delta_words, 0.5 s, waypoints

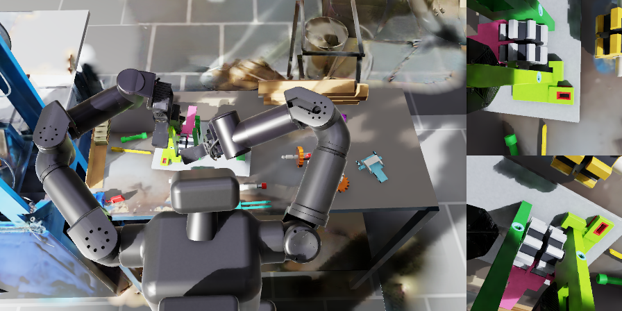R -92 1197 780, -25 81 53, -34 -58 74, 0. L -211 1160 816, 0 97 25, -100 -2 9, 16. Camera 1276, 0 85 52, 100 0 0

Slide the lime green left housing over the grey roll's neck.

R down 1 tipnear 1 L right 2 up 2 near 2 tipright 1 close 14
